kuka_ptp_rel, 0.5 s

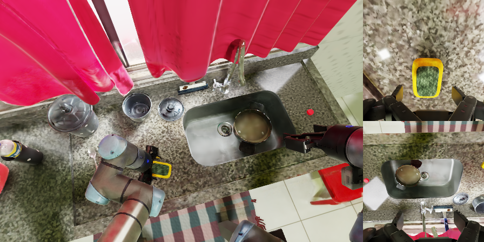R joints 45 -127 112 -96 -71 -40, 373 -368 408, 48 -1 -88, 1 100 0, 88. L joints 56 -75 119 -138 -110 80, 438 53 59, -14 -32 -94, 91 -41 0, 87. Camera 289 -16 919, 36 -9 -93, -25 -97 0

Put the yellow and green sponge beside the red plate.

L: PTP_REL {A1 0.15, A2 2.13, A3 0.40, A4 -2.53, A5 0.04, A6 0.13}
L: GRIP(80.2)
